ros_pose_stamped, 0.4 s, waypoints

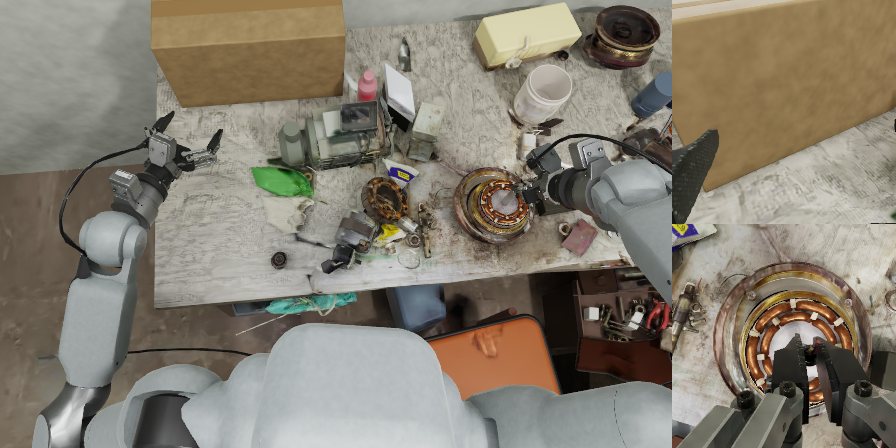R 454 -315 169, 36 19 -91, 48 -87 1, 12. L 538 319 182, 92 -28 -26, -29 -96 0, 100. Camera 57 22 1093, 30 1 -95, 8 -100 2
right_pose: {position: {x: 0.4536, y: -0.3149, z: 0.1685}, orientation: {x: -0.946, y: -0.245, z: -0.205, w: 0.049}}
right_gripper: {position: 0.0116}
left_pose: {position: {x: 0.5377, y: 0.3190, z: 0.1824}, orientation: {x: 0.785, y: -0.117, z: 0.602, w: 0.091}}
left_gripper: {position: 0.1004}

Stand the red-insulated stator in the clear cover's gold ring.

right_pose: {position: {x: 0.4534, y: -0.3140, z: 0.1598}, orientation: {x: -0.946, y: -0.245, z: -0.205, w: 0.050}}
right_gripper: {position: 0.0000}
